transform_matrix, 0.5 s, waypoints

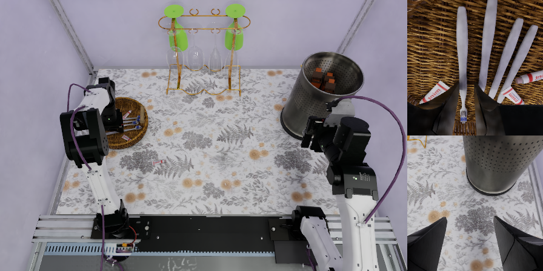R 237 -317 269, 90 -5 -44, -5 -100 0, 61. L 394 376 23, 0 23 -97, 97 23 5, 19. Camera -171 14 943, 50 1 -86, 1 -100 -1
right matrix: 0.438 -0.052 0.897 0.237 -0.019 -0.999 -0.048 -0.317 0.899 0.004 -0.439 0.269; gripper: 0.061
left matrix: -0.239 0.971 -0.004 0.394 0.945 0.233 0.227 0.376 0.222 0.050 -0.974 0.023; gripper: 0.019

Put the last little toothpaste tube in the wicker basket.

right matrix: 0.442 -0.045 0.896 0.237 -0.018 -0.999 -0.042 -0.317 0.897 0.002 -0.443 0.270; gripper: 0.062
left matrix: -0.241 0.970 0.021 0.391 0.939 0.228 0.258 0.372 0.246 0.082 -0.966 0.052
